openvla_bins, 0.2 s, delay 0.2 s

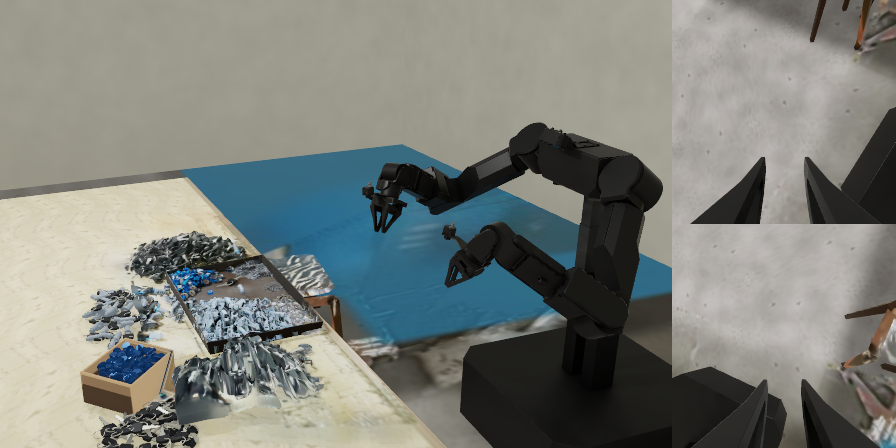R 131 13 2241, -26 96 -8, -67 -12 73, 26. L 290 144 1912, -53 69 49, 57 -14 81, 30. Base. Camera 802, 0 -94 -34

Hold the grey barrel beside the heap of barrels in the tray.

130 104 112 129 121 106 69 124 99 134 127 157 126 75 128 128 128
